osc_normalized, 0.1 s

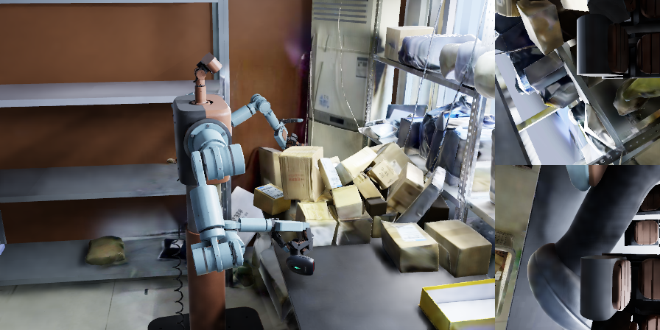R 282 -321 66, -4 -24 -97, -94 34 -5, 31, tips -70 -76 104, -78 -120 115, -53 -126 111, -14 -81 61, 5 -92 52. L 599 618 218, 86 -41 31, 34 -1 -94, 146, tips -81 47 121, -117 209 88, -92 222 82, -12 83 62, 8 92 53. Base. Head 0 50. Camera -209 -1820 966, 19 92 -34, 98 -21 0

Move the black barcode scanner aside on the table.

[-0.020, 0.040, -0.003, -0.004, 0.029, 0.011, 1.00, 0.000, 0.000, 0.000, 0.000, 0.000, 0.000, 0.000, 0.000, 0.000, 0.000, 0.000, 0.000, 0.000, 0.000, 0.000, 0.000, 0.000, 0.000, 0.000, 0.000, 0.000, -0.99, 0.000, 0.000, 0.000, 0.000, 0.000, 0.000, 0.000, 0.000, 0.000, 0.000, 0.000, 0.000, 0.000, 0.000, 0.000, 0.000, 0.000, 0.000, 0.000, 0.000]
